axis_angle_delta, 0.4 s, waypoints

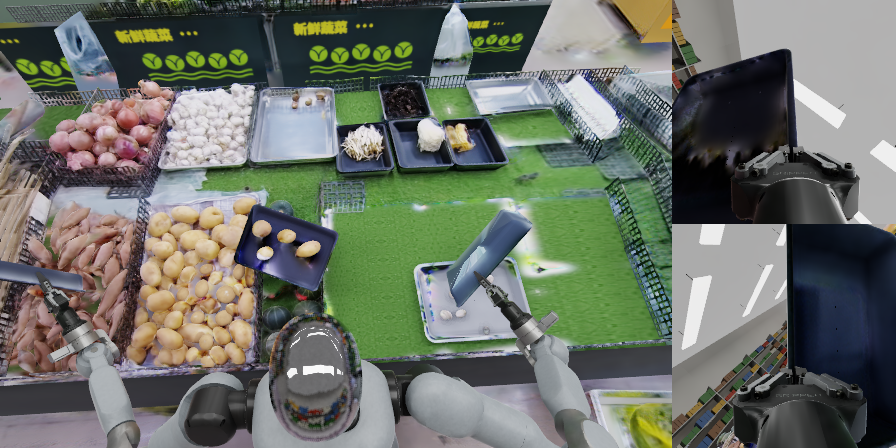R 373 -484 235, 83 54 12, 43 -50 -75, 5. L 402 803 336, 70 47 54, -8 -69 72, 5. Camera -128 -30 1363, 53 -2 -85, -6 -100 -1

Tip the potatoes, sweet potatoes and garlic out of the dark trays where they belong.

right position: 0.0 -0.1 0.0; gripper: 0.0
left position: -1.3 0.1 0.4; rotation: -0.09 -0.98 0.20 3.1; gripper: 0.0
